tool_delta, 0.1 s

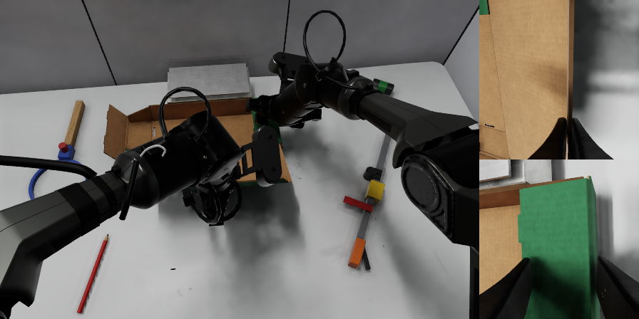R 61 612 498, -31 86 40, 95 30 8, 45. L -39 543 306, -3 94 33, 9 33 -94, 2. Camera 677, 0 84 55, 100 0 0

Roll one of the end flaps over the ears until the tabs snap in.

R489511521472500488493 L500500500500500500498
